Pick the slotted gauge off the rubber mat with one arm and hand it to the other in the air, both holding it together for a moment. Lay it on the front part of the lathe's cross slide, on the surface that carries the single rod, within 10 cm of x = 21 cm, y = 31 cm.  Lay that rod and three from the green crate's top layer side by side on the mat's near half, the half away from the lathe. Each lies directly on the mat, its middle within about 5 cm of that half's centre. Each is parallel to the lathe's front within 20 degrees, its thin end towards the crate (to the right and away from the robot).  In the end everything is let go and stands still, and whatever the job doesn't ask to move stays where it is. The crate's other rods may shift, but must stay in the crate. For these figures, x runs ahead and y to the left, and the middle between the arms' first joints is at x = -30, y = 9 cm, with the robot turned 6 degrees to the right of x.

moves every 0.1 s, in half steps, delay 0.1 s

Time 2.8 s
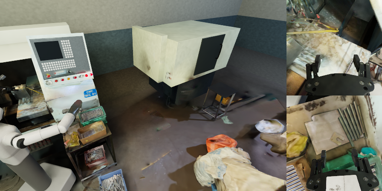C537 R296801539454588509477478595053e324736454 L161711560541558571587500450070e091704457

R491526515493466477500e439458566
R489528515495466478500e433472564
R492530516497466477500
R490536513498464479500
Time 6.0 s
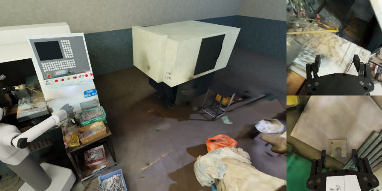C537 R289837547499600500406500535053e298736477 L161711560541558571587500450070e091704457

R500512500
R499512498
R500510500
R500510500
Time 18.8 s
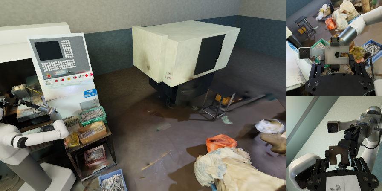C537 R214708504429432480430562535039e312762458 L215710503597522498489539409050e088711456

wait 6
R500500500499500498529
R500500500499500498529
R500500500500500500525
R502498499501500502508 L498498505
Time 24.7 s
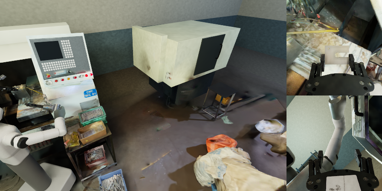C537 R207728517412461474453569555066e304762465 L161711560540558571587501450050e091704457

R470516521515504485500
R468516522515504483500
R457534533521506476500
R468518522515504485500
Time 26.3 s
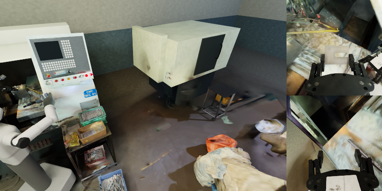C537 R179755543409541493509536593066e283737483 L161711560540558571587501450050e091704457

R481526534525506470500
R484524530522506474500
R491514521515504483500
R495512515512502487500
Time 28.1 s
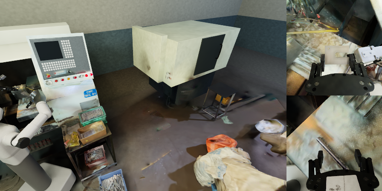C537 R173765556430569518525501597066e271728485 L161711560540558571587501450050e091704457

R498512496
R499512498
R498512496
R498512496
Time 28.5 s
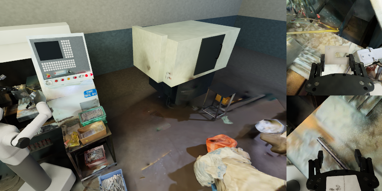C537 R172767556430569518525500597066e272729485 L161711560540558571587501450050e091704457

R500514496
R500514496
R500512496
R498512496
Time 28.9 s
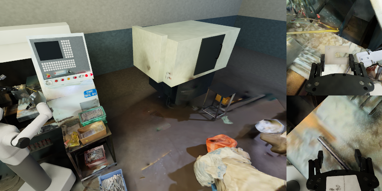C537 R172770555430569518525500597066e272730485 L161711560540558571587501450050e091704457

R498514496
R498512496
R501512497
R502512499
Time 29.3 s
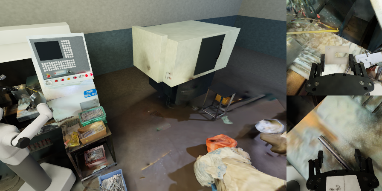C537 R171772554430569518525500597066e272732485 L161711560540558571587501450050e091704457

R502514499
R503512501
R503512501
R503514501
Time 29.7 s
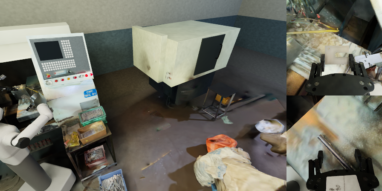C537 R171774554430569517524500597066e272733485 L161711560540558571587501450050e091704457

R503514501
R504514500
R500500500
R500500500500500500500
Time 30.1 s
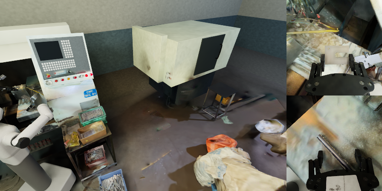C537 R171775554429568518524500597066e273734485 L161711560540558571587501450050e091704457

R500500500
hold
hold
hold
R502502499500500500460
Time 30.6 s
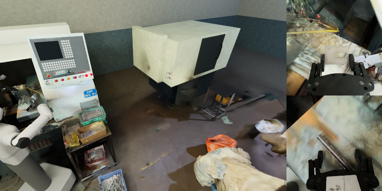C537 R171775554429568518524500597066e272734485 L161711560540558571587501450050e091704457

R502502499500500500460
R502504499500500500460
R502504499500500500464
R502504499500500500476
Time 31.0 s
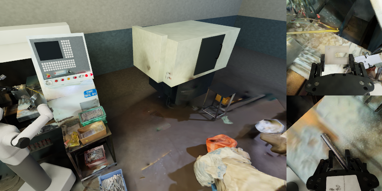C537 R171775554429568518524500597025e273734485 L161711560540558571587501450050e091704457

R500500500500500500488
R500500500500500500488
R500500500500500500488
R502474499
R504448498
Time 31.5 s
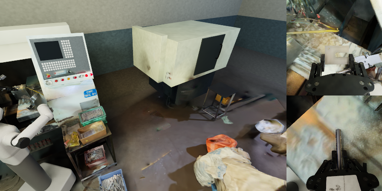C537 R171775554429569518524500597013e273733485 L161711560540558571587501450050e091704457

R528446489500498496490
R552462479499496492490
R565472475499498492490
R567480474499498492490
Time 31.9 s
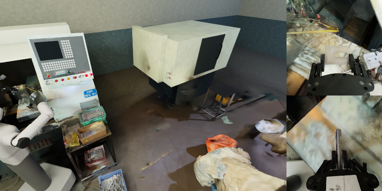C537 R178768551432572516523500597013e278728484 L161711560540558571587501450050e091704457

R566488471498496490490
R568490470500496489490
R544492482501496493490
R544492482500498494490
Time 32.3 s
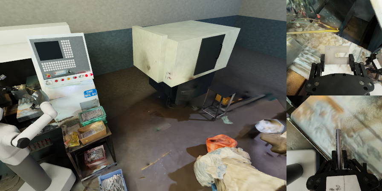C537 R191766545436576513521500598013e289724481 L161711560540558571587501450050e091704457

R554492473499496492490
R568490472498496490490
R547492483500498494490
R546498485501496493490
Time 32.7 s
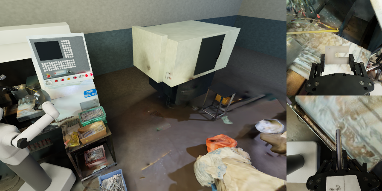C537 R202765540440580511518500598013e296721477 L161711560540558571587501450050e091704457

R558502478500492489490
R571502477500494489490
R545498488501496493490e525492483
R544508491501492493490
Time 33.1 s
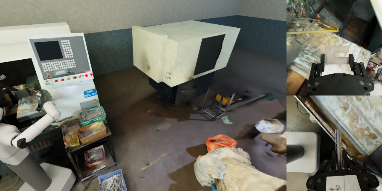C537 R213766536446584508514500599013e302718473 L161711560540558571587501450050e091704457

R553518487501488491490
R570526491501488487490
R545514494501492491490
R540520498501490493490
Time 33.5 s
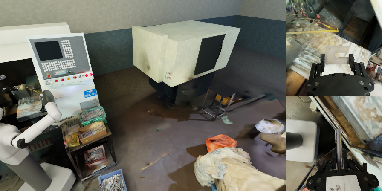C537 R224770534451587504507499600013e306717470 L161711560540558571587501450050e091704457

R549532499502484490490
R562542503502486488490
R538526502501492493490e503482492
R538526502501490493490e500480494
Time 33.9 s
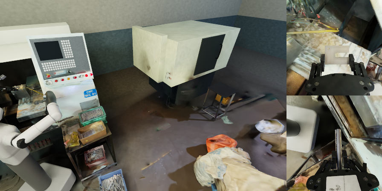C537 R233777534457590501497498600013e308716468 L161711560540558571587501450050e091704457

R552534505504484490490
R559544506502482488490
R538528504500490494490
R536530503501490493490
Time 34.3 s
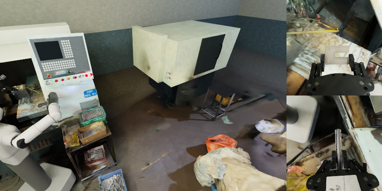C537 R243784534463593498486497599013e308715468 L161711560540558571587501450050e091704457

R546538502502484490490e496486500
R560546503502484488490e494486500
R542526507502490490490
R536526504501490491490
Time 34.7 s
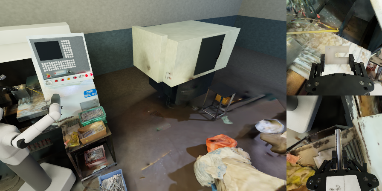C537 R252792534469595496476497597013e308714468 L161711560540558571587501450050e091704457

R545536503502484490490
R555548503502482488490
R536530503501490493490e489488505
R535530501500490494490e487486505
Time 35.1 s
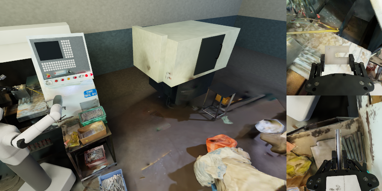C537 R261799535476597494466497594013e307715468 L161711560540558571587501450050e091704457

R547536504502484488490
R556548505502484488490
R529530501502490495490
R523536499500494496490
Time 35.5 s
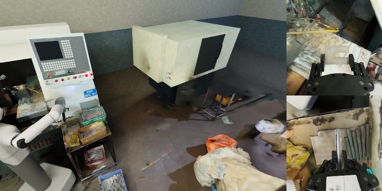C537 R269806536483598493458499591013e306715469 L161711560540558571587501450050e091704457

R532548498502492495490e498510505
R539558495500490494490e498516505
R531560491500492496490
R520566492
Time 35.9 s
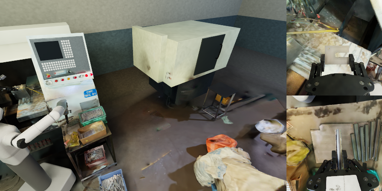C537 R276815535487599493453500588013e306718470 L161711560540558571587501450050e091704457

R516560487
R515558489
R515554494
R512550493e506542500
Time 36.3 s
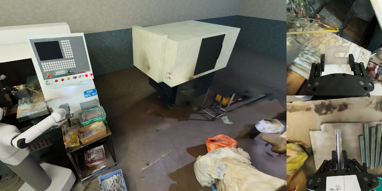C537 R280828533487599494451499587013e307724471 L161711560540558571587501450050e091704457

R505528496e507530497
R502522499
R505522507
R504524505
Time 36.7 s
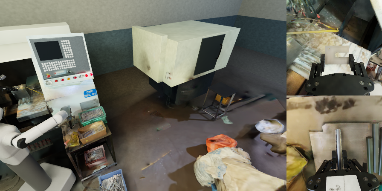C537 R282834532487599493452500587013e308729470 L161711560540558571587501450050e091704457

R499522503
R496520502
R495518498
R492518497
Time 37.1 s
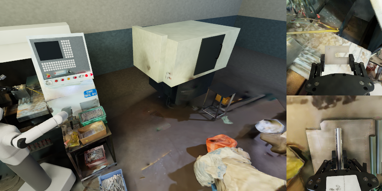C537 R284838534488599494452500588013e307732471 L161711560540558571587501450050e091704457

R492518497
R492520497
R492516497
R491510495
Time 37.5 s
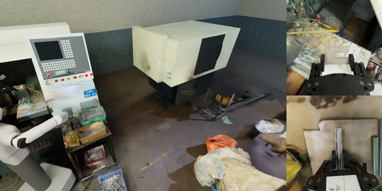C537 R284841534488599494452499588013e306734472 L161711560540558571587501450050e091704457

R491504495
R491504495
R492504497e502510499
R492504497
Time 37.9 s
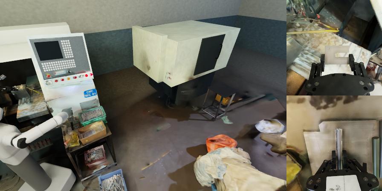C537 R284841534488599494452500588013e306734472 L161711560540558571587501450050e091704457

R492502497
hold
hold
hold
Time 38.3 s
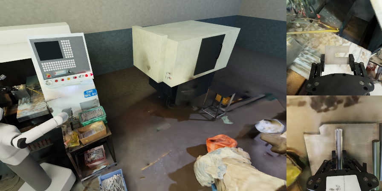C537 R282842533487599493451500587013e306735472 L161711560540558571587501450050e091704457

hold
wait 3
R503500501499500498514
R503500501499500498506
hold
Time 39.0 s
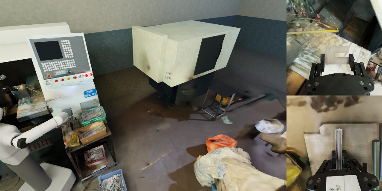C537 R283842533487599493451500587013e306735472 L161711560540558571587501450050e091704457

hold
hold
hold
R500476500
R500452500
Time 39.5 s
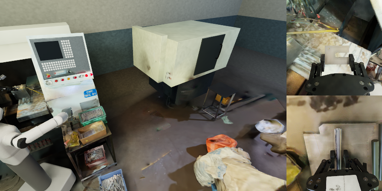C537 R282841533488599493451501587019e306734472 L161711560540558571587501450050e091704457

R501422508502510504540
R503406512500522506540
R504402520500530506540
R504406524499534509522
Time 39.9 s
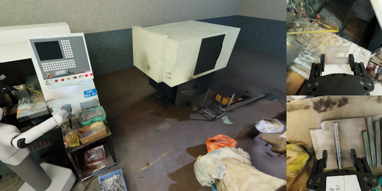C537 R282827534485599493461500592054e309728469 L161711560540558571587501450050e091704457

R507416523501538508510
R514424523502538506500
R515442520506538504500
R517458521510538502500
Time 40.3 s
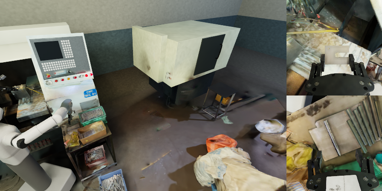C537 R284811539479598499487499599069e313722465 L161711560540558571587501450050e091704457

R521472515510536502500
R522478517510536502500
R524486516512536502500e519484473
R526490515513536499500e521488472
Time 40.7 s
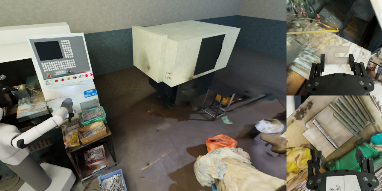C537 R288806543479597511515492599069e317719460 L161711560540558571587501450050e091704457

R531496511512536497500
R527500513513536499500
R528504510514534498500
R528508510514534498500
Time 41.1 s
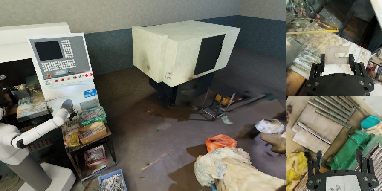C537 R294805546486596526540482590069e321719456 L161711560540558571587501450050e091704457

R528510510513534499500
R526510511513534499500
R528512510513536499500
R525512507512532497500
